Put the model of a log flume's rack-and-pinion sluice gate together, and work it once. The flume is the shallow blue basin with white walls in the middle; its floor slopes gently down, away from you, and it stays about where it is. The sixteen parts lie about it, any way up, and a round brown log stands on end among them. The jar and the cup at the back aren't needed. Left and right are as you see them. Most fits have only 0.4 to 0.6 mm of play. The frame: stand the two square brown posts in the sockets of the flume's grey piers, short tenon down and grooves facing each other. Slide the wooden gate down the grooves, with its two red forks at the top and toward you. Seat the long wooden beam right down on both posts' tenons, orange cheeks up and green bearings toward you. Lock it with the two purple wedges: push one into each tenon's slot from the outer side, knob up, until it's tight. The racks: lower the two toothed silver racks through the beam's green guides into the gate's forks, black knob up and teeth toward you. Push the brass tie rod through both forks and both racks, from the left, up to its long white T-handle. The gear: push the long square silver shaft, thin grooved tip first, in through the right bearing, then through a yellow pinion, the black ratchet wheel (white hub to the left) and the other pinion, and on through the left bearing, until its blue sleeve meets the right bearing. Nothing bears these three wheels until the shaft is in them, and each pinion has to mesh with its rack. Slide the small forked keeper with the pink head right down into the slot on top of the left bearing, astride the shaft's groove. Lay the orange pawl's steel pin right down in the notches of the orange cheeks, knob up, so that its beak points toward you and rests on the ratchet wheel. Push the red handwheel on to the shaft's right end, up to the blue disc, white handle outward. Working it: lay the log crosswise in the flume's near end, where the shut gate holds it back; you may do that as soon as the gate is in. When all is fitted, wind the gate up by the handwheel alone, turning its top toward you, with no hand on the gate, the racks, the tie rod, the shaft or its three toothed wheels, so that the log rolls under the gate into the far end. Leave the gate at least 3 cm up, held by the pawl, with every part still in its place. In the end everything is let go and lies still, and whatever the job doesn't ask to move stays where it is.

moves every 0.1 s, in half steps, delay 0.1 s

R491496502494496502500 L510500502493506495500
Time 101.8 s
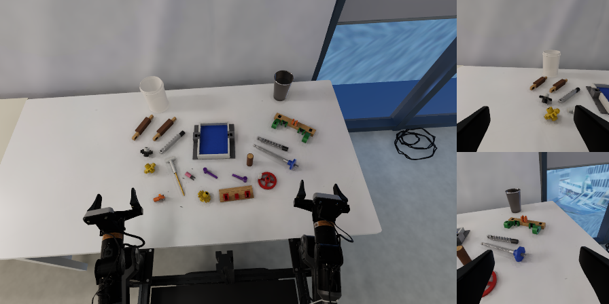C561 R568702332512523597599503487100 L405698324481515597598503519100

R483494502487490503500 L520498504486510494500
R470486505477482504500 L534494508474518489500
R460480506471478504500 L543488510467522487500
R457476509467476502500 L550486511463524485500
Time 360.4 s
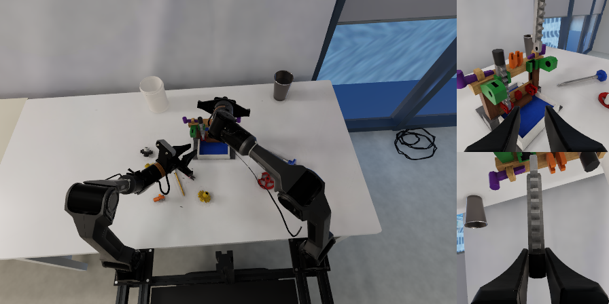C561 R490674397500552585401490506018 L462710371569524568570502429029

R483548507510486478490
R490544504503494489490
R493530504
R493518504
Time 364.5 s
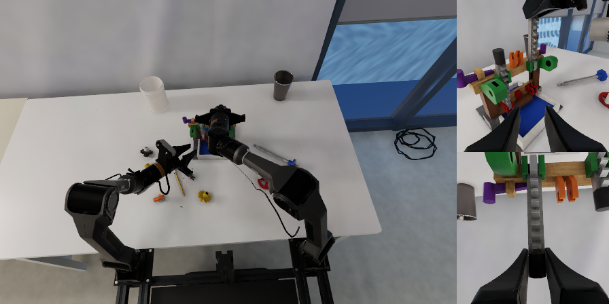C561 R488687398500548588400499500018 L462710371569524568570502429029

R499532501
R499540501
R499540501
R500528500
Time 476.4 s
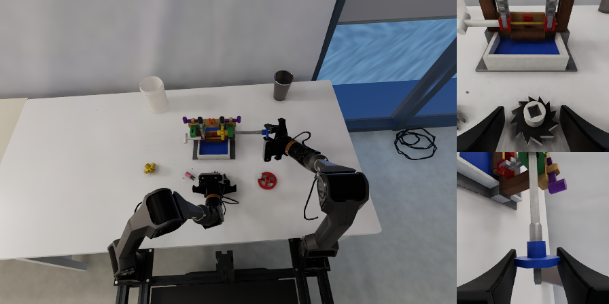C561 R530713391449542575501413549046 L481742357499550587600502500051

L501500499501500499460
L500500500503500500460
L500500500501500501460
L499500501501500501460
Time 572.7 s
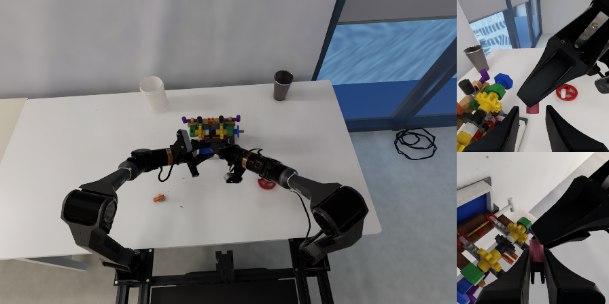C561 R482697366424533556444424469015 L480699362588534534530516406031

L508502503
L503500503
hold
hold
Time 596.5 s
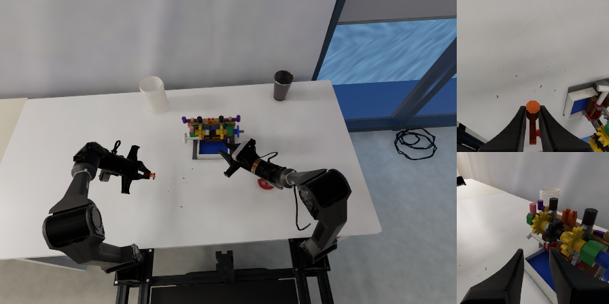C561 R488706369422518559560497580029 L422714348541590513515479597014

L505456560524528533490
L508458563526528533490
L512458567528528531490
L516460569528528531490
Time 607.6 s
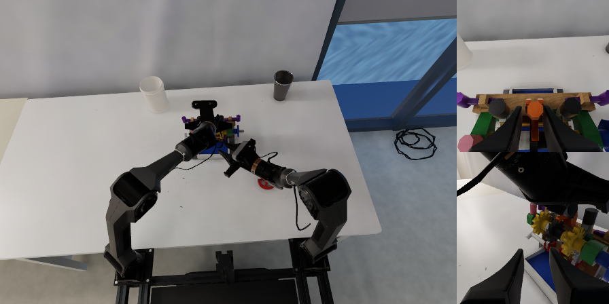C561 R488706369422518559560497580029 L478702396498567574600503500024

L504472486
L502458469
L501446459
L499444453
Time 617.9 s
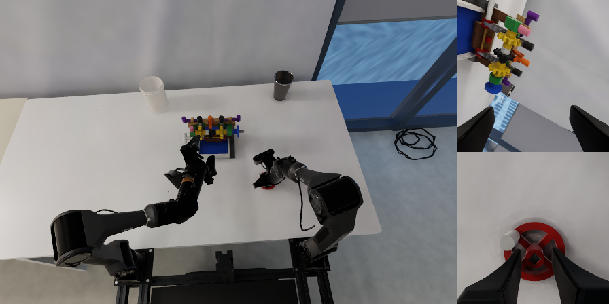C561 R533744353490597522589499545035 L475683356517523596460413529089

R497498503503500503465
R499498501501500501480
R500500500500500500480
R500500500500500500480
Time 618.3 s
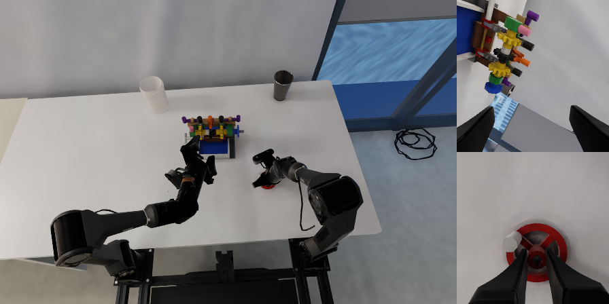C561 R532744353488597523589500545021 L475683356517523596460413529089

R501476499
R503452500
R503438500
R500432503
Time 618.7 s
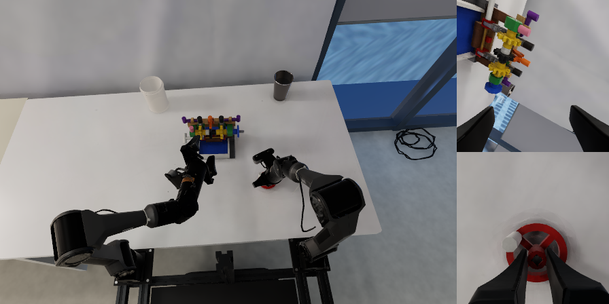C561 R532740352488597522589501546021 L475683356517523596460413529089

R503454503
R504472502
R505486503
R505488503
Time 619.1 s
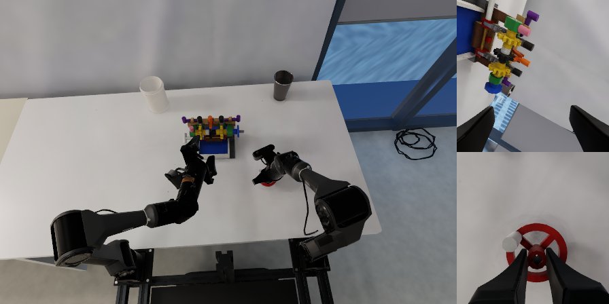C561 R532735352488597522589501546021 L475683356517523596460413529089

R504488504
R504488504
R504490504
R503494503
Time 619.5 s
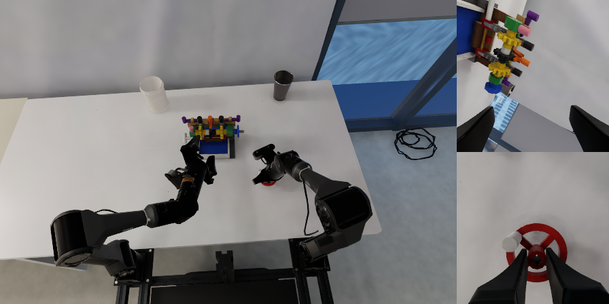C561 R532734353488597522589501546021 L475683356517523596460413529089

hold
hold
hold
R494472500500502503490
R489444502498502507490
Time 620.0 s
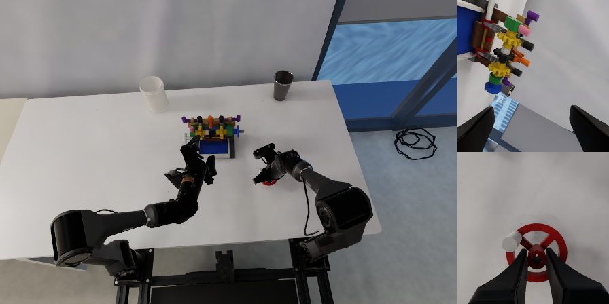C561 R532733353488597522589500546021 L475683356517523596460413529089

R444430509493510528490
R400432514486516550490
R368436521482520567490
R357436528482522573490
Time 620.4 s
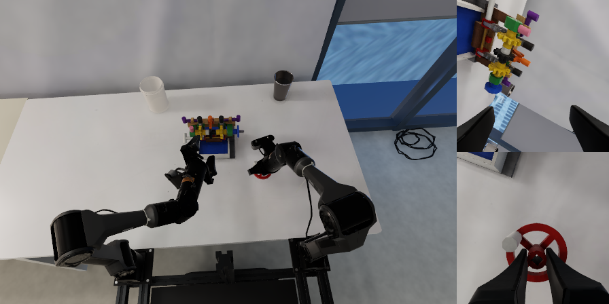C561 R523722355474594521590516539021 L475683356517523596460413529089

R362434537483522574490
R366428544483522574490
R375416555487520576490
R384408563487522576490
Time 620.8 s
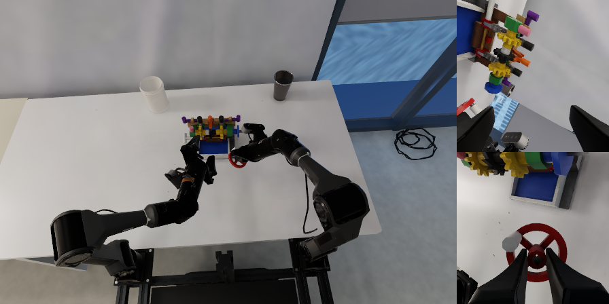C561 R498708363438575520578558523021 L475683356517523596460413529089

R401400569491522575490
R413396574492522572490
R438418560494518556490
R458440546496514544490
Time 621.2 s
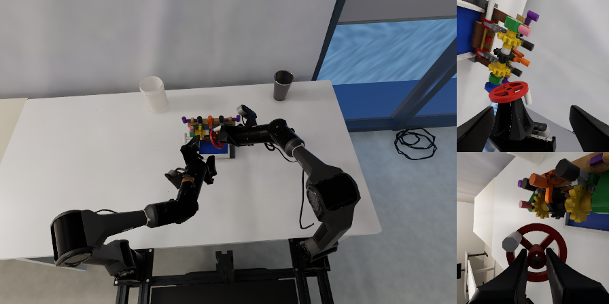C561 R485694374418551527556582513021 L475683356517523596460413529089

R477470526497506524490
R488490513499502511490
R493500507
R494504502
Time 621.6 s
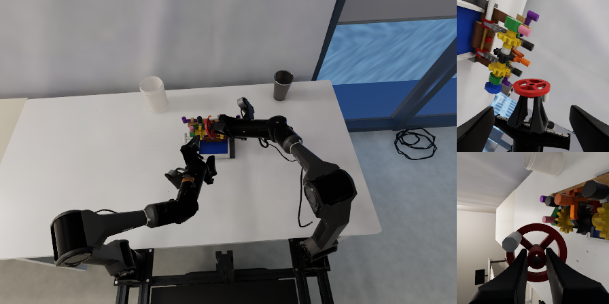C561 R482688378414541531545589509021 L475683356517523596460413529089

R494504502
R494504502
R496504501
R497502500
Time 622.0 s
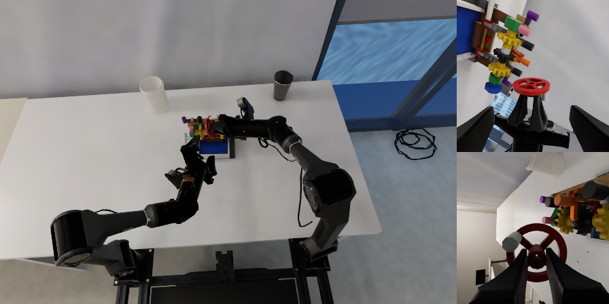C561 R481688378414540531545589509021 L475683356517523596460413529089

hold
hold
hold
L504504520
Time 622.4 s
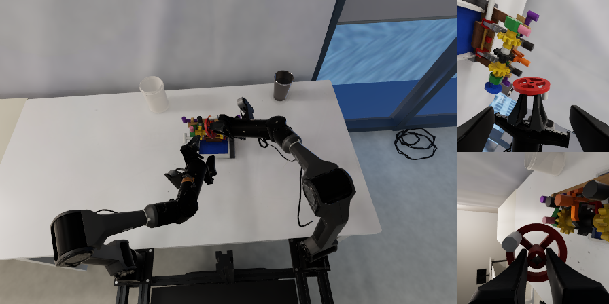C561 R481688378413540530544589509021 L475683356517523596460413529089

L509506540
L516512566
L518518580
L514516567
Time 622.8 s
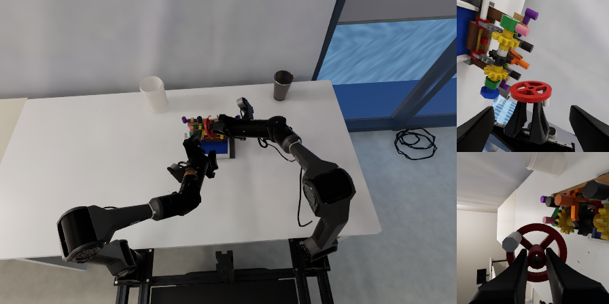C561 R481688378413540530544589509021 L477684364517524596461412528089

L510512547
L506504524
L504500510
hold
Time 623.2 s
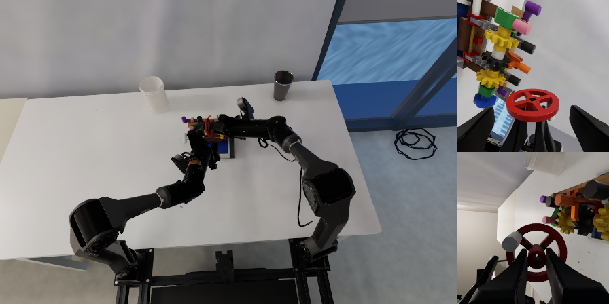C561 R481688378413540530544589509021 L478687371517524596462412529089

hold
hold
L503502513
L507504523
L506504519
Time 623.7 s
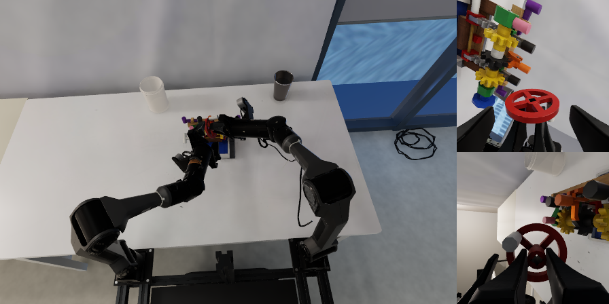C561 R481688378413540530544589509021 L479687372517524596461413529089

L504504520501500501500
L503504519
L503502521
L503502519
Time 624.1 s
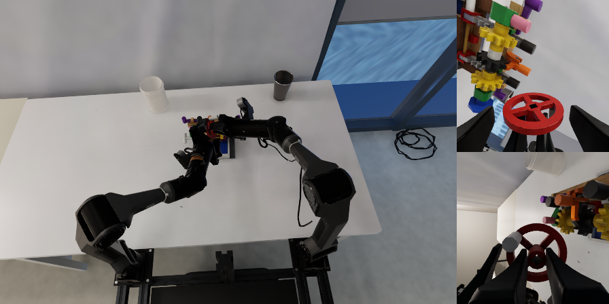C561 R481688378413540530544589509021 L479688376517524596462412529089

L502502511
L502502511
L502502514
L503502516
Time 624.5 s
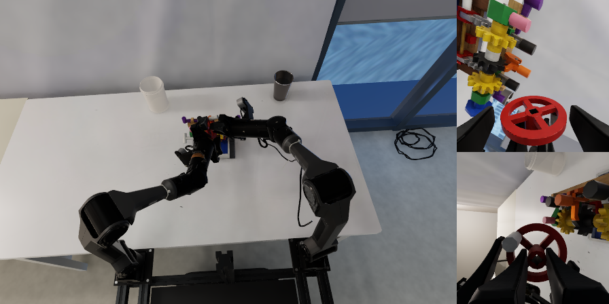C561 R481688378413540530544589509021 L480688378517524596462412529089

L502500511
L501500504
hold
hold
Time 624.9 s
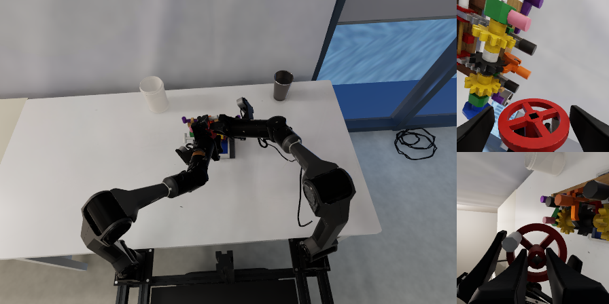C561 R481688378413540530544589509021 L480689380517524596462412529089

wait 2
L500500500500500497460
L500500500500500497460
L500500500500500500460
L499500499500500500460
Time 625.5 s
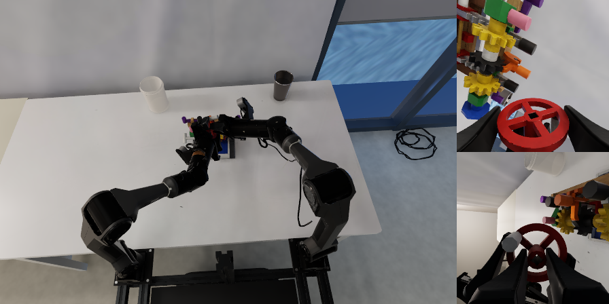C561 R481688378413540530544589509021 L480689380517523596461412528073

L499500499500500500460
L499500499500500500460
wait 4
R500500500499500501514
R500498500499500501510
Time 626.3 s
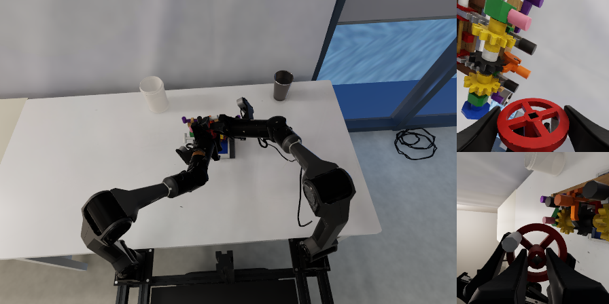C561 R481688378413540530544589509021 L480689380517523596461412528073

R499498499500500500508
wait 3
R517494495
R535486491
R548478484
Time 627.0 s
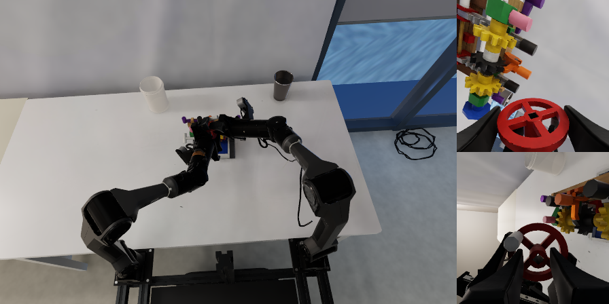C561 R482688378413539530543590508030 L480689380517524596461412529073

R552470480
R569466476506500495500
R588466473512502492500
R612484473522510486500
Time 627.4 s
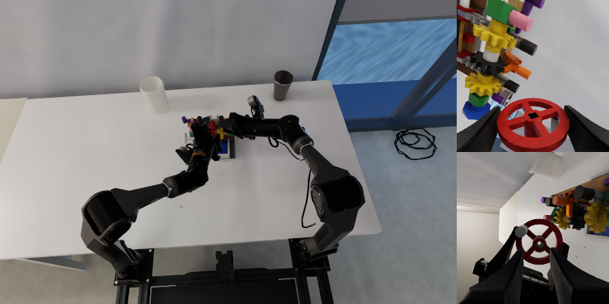C561 R493682376414539532544589510030 L480689380517524596461412529073

R628502472528516480500
R628522466534518475500 L500474500
R625532463536518471500 L501446499
R616542459536518468500 L517464474506496513490
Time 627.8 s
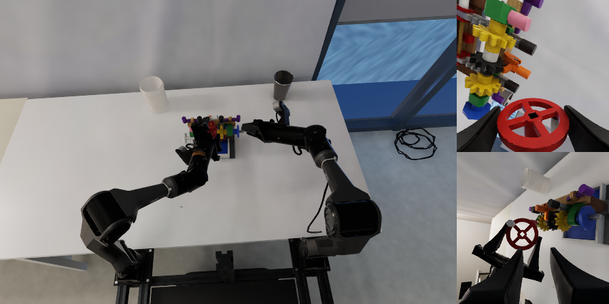C561 R514683371422541547554582518030 L480687380517524595463412529073

R610546456535518464500 L533494450510492523490
R600548454532518464500 L565524458514490533490
R591548454529518466500 L586540482516488536490
R567540464521514473500 L602546519514488533490
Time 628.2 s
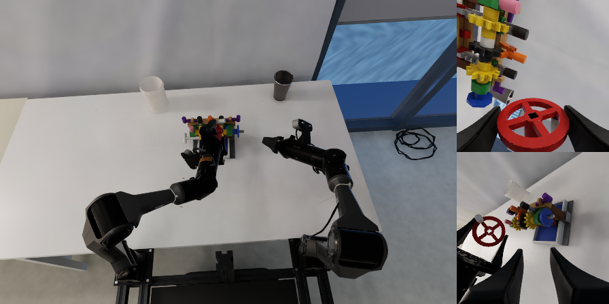C561 R530691363434545561569568525030 L489687374512519597476405522073

R547530474515510478500 L610542539513488526490
R526514487511506488500 L604548554510490523490
R514506495506504492500 L600554561507490520490
R510502499504504496500 L587570562504490520490
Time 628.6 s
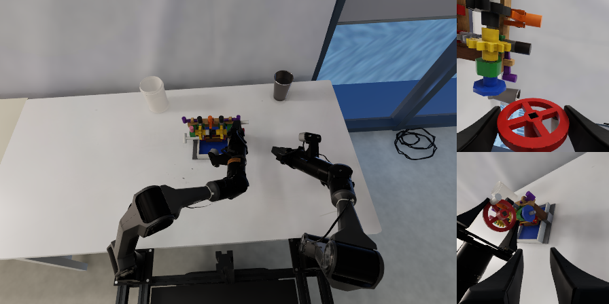C561 R535694359439546565575561526030 L506694381506515599488402515073

R508500500 L579582561504490520490
R507500499 L535580552502492517490
R506502500 L498574540500492516490
R506500500 L469544525500494508490
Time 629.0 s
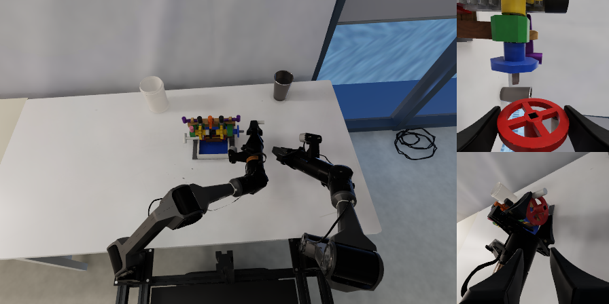C561 R536694359440545566575560527030 L518708389502514599498401514073

L462518515503496503490
L473504505
L486494502
L494488502
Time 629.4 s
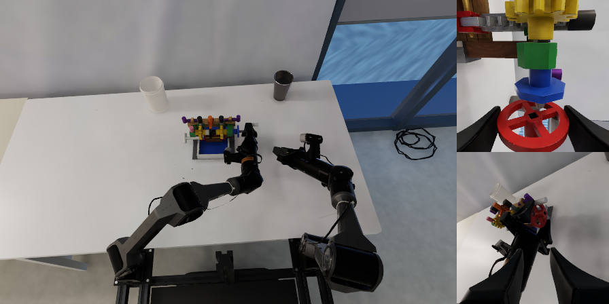C561 R536694359441545567576560526030 L513713391500514599502401514073

L496486501
L496488501
L496490501
L496492501
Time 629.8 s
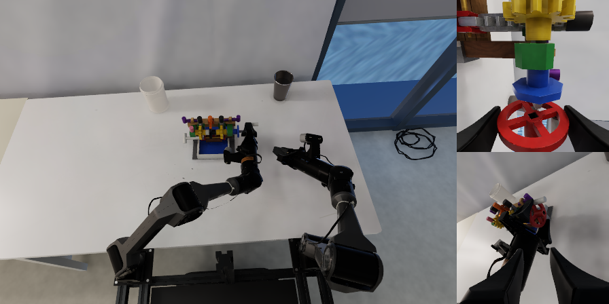C561 R536694359441545567576560526030 L513713391500514599501401514073

L496494501
L497496500
hold
hold
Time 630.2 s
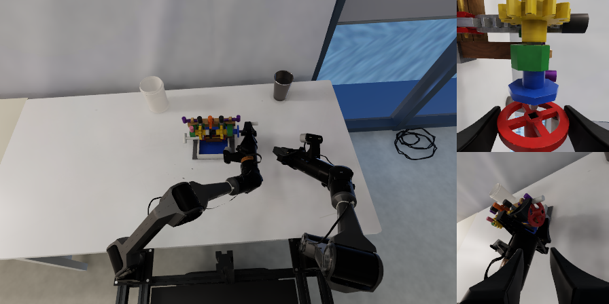C561 R536694359441545567576560526030 L513712392500513599500401513073

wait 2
L496502501
L493500501
L490500501
L489500499
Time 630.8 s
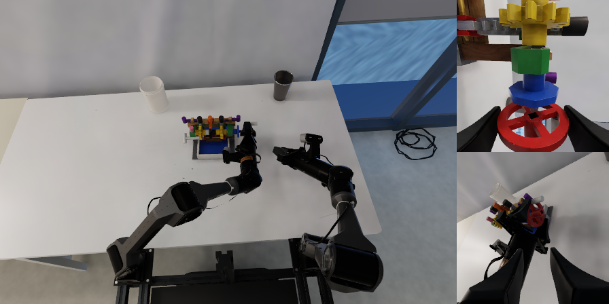C561 R536694359441545567576560526030 L512712392499513599500401513073

L489500499499500501490
L490500501
L487500501
L486502502
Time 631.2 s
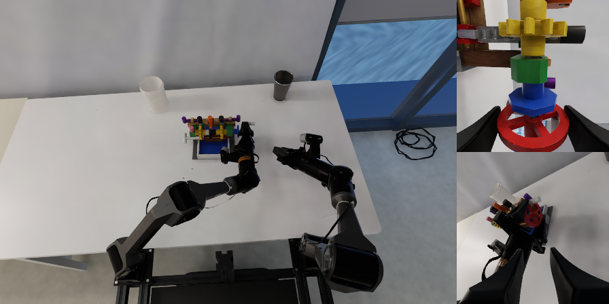C561 R536694359441545567576560526030 L510712392499513599501401513073

L490500501
hold
hold
hold
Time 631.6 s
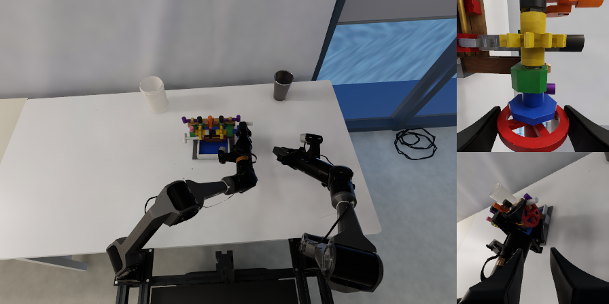C561 R536694359441545567576560526030 L508712392499513599501401513073

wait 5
L497500500
L490500498
L486500499
L482500500500498500490
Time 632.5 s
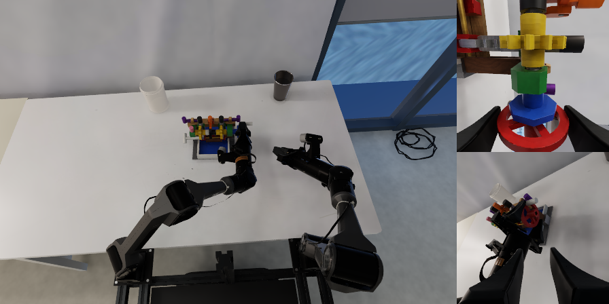C561 R536694359441545567576560526030 L507712391500514599501401514073

L483500502501496501490
L486500502
L489498502
L490500501
